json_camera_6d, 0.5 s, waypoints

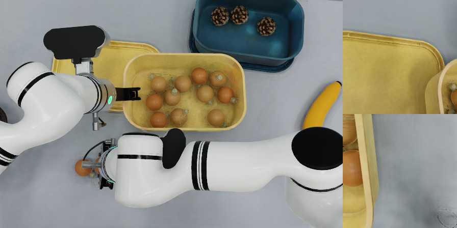R -138 104 807, -30 13 95, -3 99 -15, 36. L -90 -39 803, 21 -5 98, 98 -4 -21, 4. Camera 857, 4 -26 -96
{"right": {"position": [-0.138, 0.104, 0.807], "rotation": [0.953, 0.077, 0.293, -0.035, 0.989, -0.145], "gripper": 0.036}, "left": {"position": [-0.090, -0.039, 0.803], "rotation": [-0.045, -0.998, -0.041, 0.977, -0.035, -0.210], "gripper": 0.004}}

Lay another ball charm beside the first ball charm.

{"right": {"position": [-0.139, 0.109, 0.826], "rotation": [0.954, 0.083, 0.288, -0.041, 0.988, -0.150], "gripper": 0.051}, "left": {"position": [-0.090, -0.039, 0.803], "rotation": [-0.045, -0.998, -0.042, 0.977, -0.035, -0.209], "gripper": 0.000}}
